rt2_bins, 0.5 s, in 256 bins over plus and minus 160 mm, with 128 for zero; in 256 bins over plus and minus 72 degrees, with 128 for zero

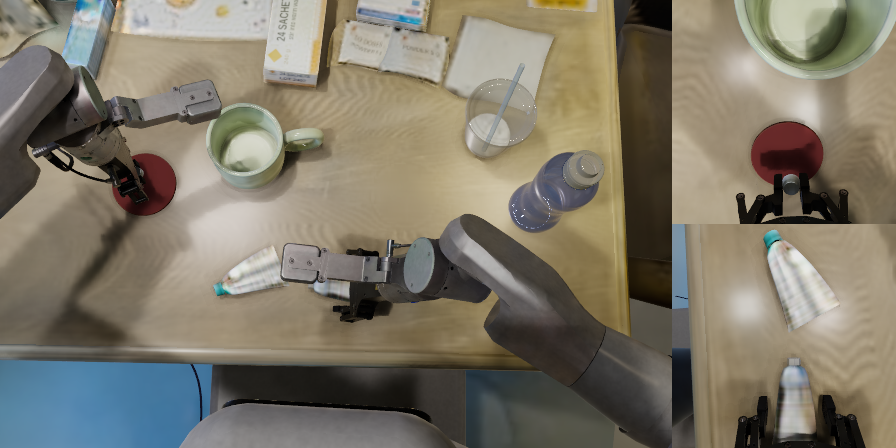R 264 -9 19, 3 43 -90, 100 -7 0, 53. L 402 275 64, 0 -6 -100, -91 -41 3, 16. Camera 132 1 1109, 20 0 -98, 2 -100 0

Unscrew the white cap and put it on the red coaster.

0 127 112 178 128 128 128 13 128 129 101 128 128 128 255
